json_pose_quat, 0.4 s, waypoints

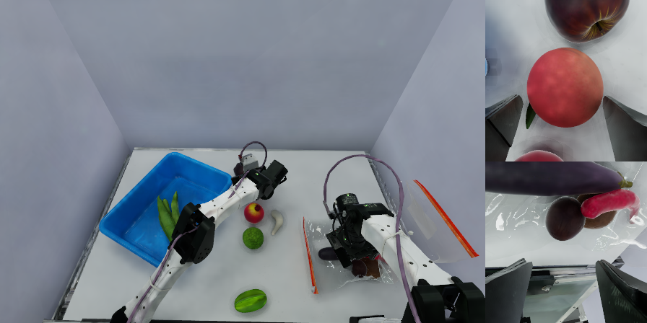R 203 -342 100, 8 -26 -96, 34 -90 27, 66. L 489 -12 50, 68 33 -65, 45 -89 2, 87. Camera -81 -7 864, 66 2 -75, 2 -100 -1
{"right": {"position": [0.203, -0.342, 0.100], "rotation": [0.134, 0.975, 0.176, 0.019], "gripper": 0.066}, "left": {"position": [0.489, -0.012, 0.050], "rotation": [0.088, -0.884, -0.212, -0.407], "gripper": 0.087}}

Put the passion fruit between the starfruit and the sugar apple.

{"right": {"rotation": [0.135, 0.975, 0.176, 0.018]}, "left": {"position": [0.437, -0.041, 0.127], "rotation": [0.039, -0.920, -0.109, -0.374], "gripper": 0.088}}
